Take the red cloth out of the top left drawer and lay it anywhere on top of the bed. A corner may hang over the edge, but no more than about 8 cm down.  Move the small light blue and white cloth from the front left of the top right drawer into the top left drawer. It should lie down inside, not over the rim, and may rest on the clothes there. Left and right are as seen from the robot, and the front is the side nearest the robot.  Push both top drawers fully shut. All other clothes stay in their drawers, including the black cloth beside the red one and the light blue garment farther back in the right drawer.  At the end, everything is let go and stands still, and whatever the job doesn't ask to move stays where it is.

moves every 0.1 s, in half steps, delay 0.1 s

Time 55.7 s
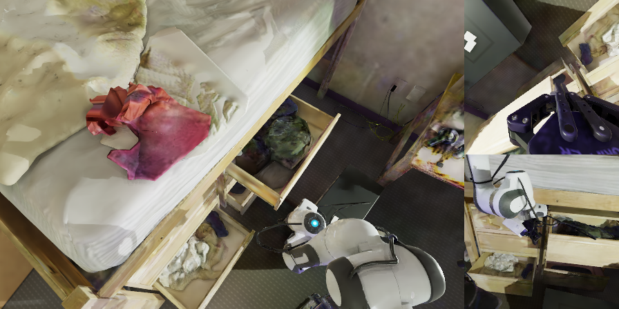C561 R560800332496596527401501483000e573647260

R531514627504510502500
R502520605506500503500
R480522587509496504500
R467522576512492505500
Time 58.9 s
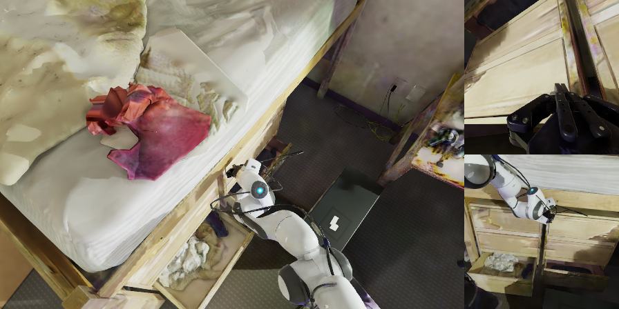C561 R499802401474573563407499462000e558714267

R514488520508500502500
R507478521508500502500
R501472518506500503500
R495476512
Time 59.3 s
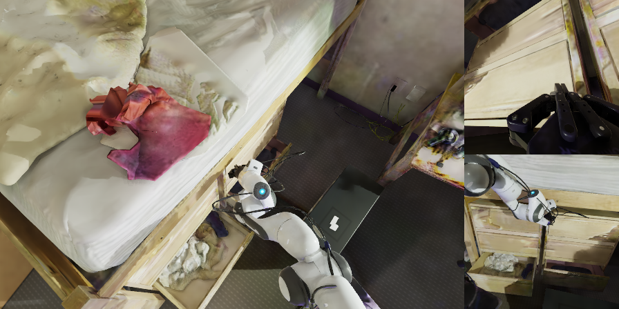C561 R502804402474572564407500462000e559718266

R493486504
R495496498
R498502497
R498502497
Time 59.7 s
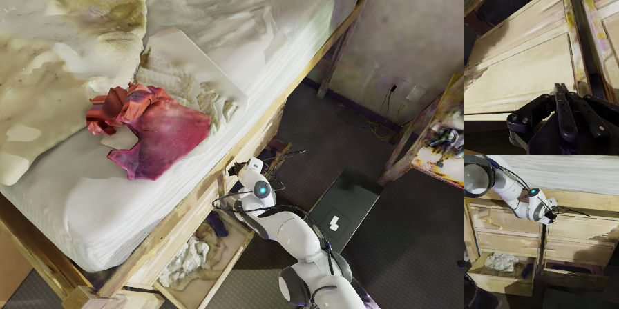C561 R501801404473571565407499462000e559718266

R498502497
R498502497
R498502497
R498502497
R498502497
R498502497
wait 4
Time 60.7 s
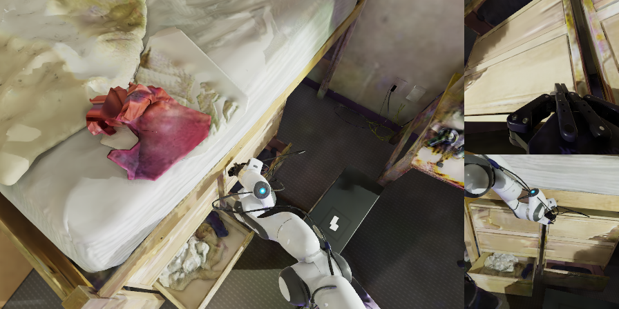C561 R501801403473571565407499462000e559718266

hold
R510490485498500497514
R517482470495500496509
R543462425486502492530
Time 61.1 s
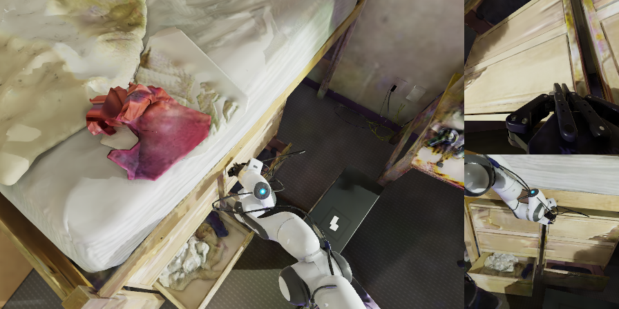C561 R501801403472570566408499462003e559718266

R562444391477506492521
R563452393474508491521e491274512
R590478334460508486538e497248490
R612524271447510484529
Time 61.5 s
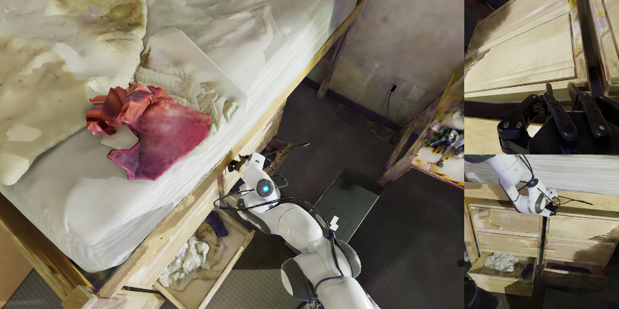C561 R502784405472566570408503460033e558698270

R500500500500500500527
R500500500500500500519
R499488510502500499510
R499492507
